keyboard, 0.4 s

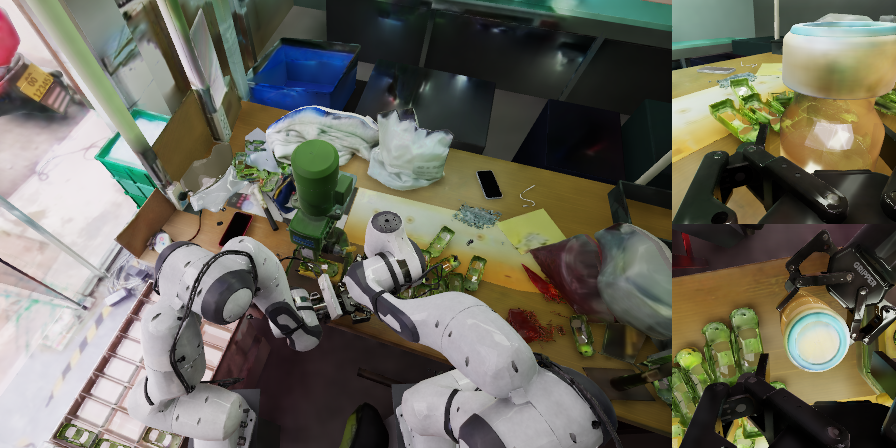R 109 1042 427, 0 100 -1, -89 1 45, 88. L 117 1151 431, 94 10 34, 34 -1 -94, 88. Camera 1263, -1 86 52, 100 1 0

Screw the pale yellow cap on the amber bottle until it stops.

R> d13 r50 s4 x1 L> a42 r8 s16
